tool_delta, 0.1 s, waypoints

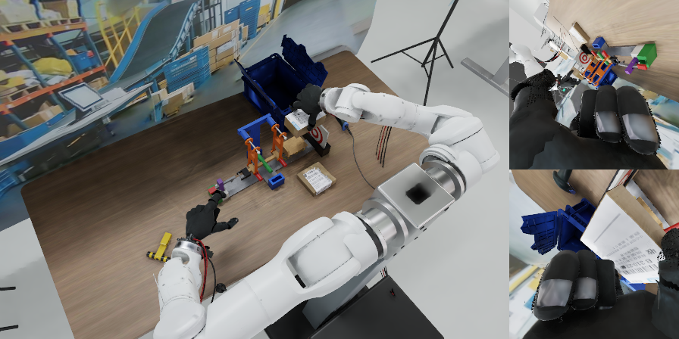R 181 963 823, -7 100 -3, 56 2 -83, 61, tips -35 -95 194, -25 -182 195, -19 -128 102, 4 -122 105, 16 -120 95. L -84 973 461, 84 33 43, -42 -9 90, 67, tips -38 95 196, -37 180 201, -21 118 118, -1 114 120, 10 115 110. Camera 1187, 0 85 53, 100 0 0

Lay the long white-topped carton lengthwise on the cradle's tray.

R507498542497500496492i500500500 L500500500500500500503t501501500i501499500r500500500l500500500
